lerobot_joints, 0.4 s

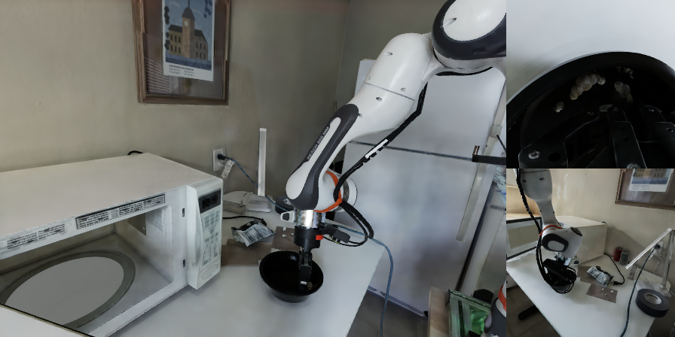R joints -16 21 11 -142 26 148 -56, 409 20 27, -17 32 -93, -41 83 36, 13. Camera 197 563 522, 58 -77 -27, -79 -61 6
{"j1.pos": -15.6, "j2.pos": 20.6, "j3.pos": 11.2, "j4.pos": -141.9, "j5.pos": 26.1, "j6.pos": 148.4, "j7.pos": -56.2, "grip.pos": 14}

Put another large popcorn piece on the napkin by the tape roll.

{"j1.pos": -16.2, "j2.pos": 11.0, "j3.pos": 8.3, "j4.pos": -140.3, "j5.pos": 22.6, "j6.pos": 137.3, "j7.pos": -54.0, "grip.pos": 14}
